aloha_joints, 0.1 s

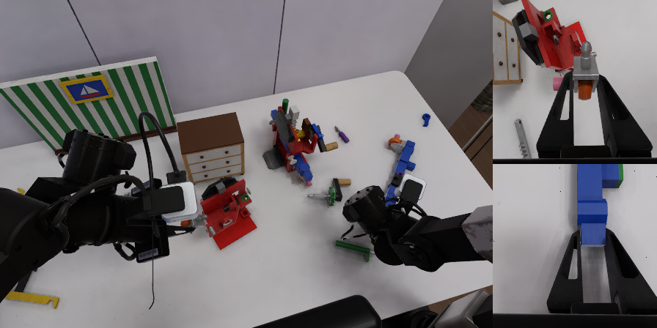R joints 24 93 -20 -7 -45 58, 254 -350 15, 54 -53 -65, -70 -72 0, 19. L joints -36 99 -93 51 -24 56, 259 65 193, 12 -62 -78, -98 6 -20, 18. Camera 58 25 663, 51 -13 -85, -26 -97 0
[-0.629, 1.719, -1.626, 0.898, -0.421, 0.979, 0.20, 0.425, 1.620, -0.357, -0.119, -0.778, 1.015, 0.20]

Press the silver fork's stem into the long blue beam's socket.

[-0.597, 1.686, -1.587, 0.888, -0.442, 0.968, 0.00, 0.430, 1.591, -0.394, -0.054, -0.783, 1.018, 0.00]
